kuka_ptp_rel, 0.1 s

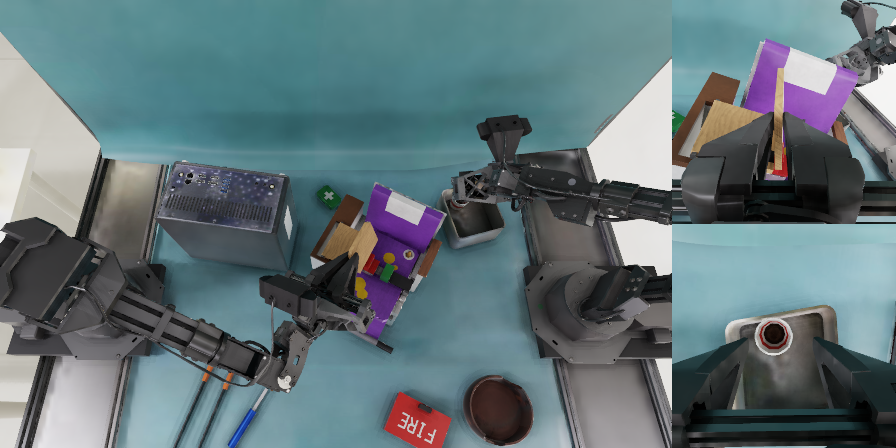R joints -38 -15 49 -33 39 64, 243 -273 120, 50 8 -86, 15 -99 0, 48. L joints -21 20 17 -90 -80 36, 40 -7 229, 87 -48 -10, -42 -84 34, 6. Camera -189 14 860, 42 1 -91, 1 -100 0

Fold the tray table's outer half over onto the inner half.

R: GRIP(48.9)
L: PTP_REL {A1 0.13, A2 -0.63, A3 2.20, A4 1.23, A5 0.34, A6 -9.19}
L: GRIP(0.0)
